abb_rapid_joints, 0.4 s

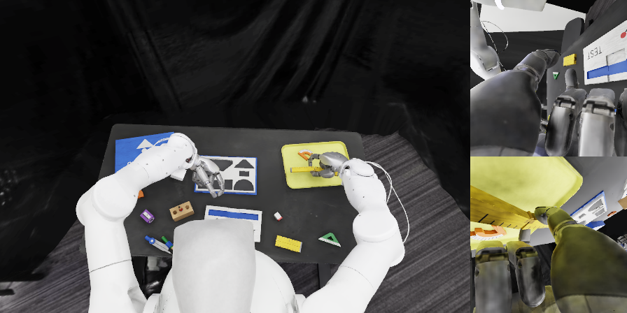R joints 79 -46 -34 40 -61 -6 39, 539 -358 52, 1 48 -88, -100 1 0, 18, tips -42 -83 196, -41 -108 196, -22 -77 99, -3 -78 93, 16 -85 82. L joints 104 -18 -50 62 -29 54 21, 391 35 176, -90 -30 -32, 42 -36 -83, 21, tips -47 77 196, -47 105 194, -28 75 100, -8 77 94, 9 86 86. Camera 78 -28 1154, 43 -1 -90, -1 -100 0
T_ROB_R: MoveAbsJ [78.8,-45.6,-33.8,40.0,-61.0,-6.3,38.9], vmax, fine, tool0;
T_ROB_R: g_MoveTo 18.4;
T_ROB_R: Set_thumb [-42.1,-83.2,195.9];
T_ROB_R: Set_index [-41.4,-107.7,195.9];
T_ROB_R: Set_middle [-22.3,-77.1,98.6];
T_ROB_R: Set_ring [-2.7,-78.1,93.0];
T_ROB_R: Set_little [15.9,-85.0,82.5];
T_ROB_L: MoveAbsJ [103.6,-17.7,-49.6,61.8,-29.3,54.3,21.3], vmax, fine, tool0;
T_ROB_L: g_MoveTo 21.0;
T_ROB_L: Set_thumb [-46.6,76.7,195.9];
T_ROB_L: Set_index [-47.0,104.9,194.3];
T_ROB_L: Set_middle [-27.6,74.9,99.9];
T_ROB_L: Set_ring [-7.8,76.9,94.1];
T_ROB_L: Set_little [9.4,85.9,86.2];

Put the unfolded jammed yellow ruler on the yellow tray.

T_ROB_R: MoveAbsJ [74.1,-45.6,-23.1,36.7,-67.9,-3.4,39.5], vmax, fine, tool0;
T_ROB_R: g_MoveTo 3.5;
T_ROB_R: Set_thumb [-42.2,-82.9,196.1];
T_ROB_R: Set_index [-41.4,-107.8,195.9];
T_ROB_L: g_MoveTo 23.0;
T_ROB_L: Set_thumb [-46.2,77.5,195.6];
T_ROB_L: Set_index [-46.7,104.0,193.9];
T_ROB_L: Set_ring [-7.8,76.8,94.2];
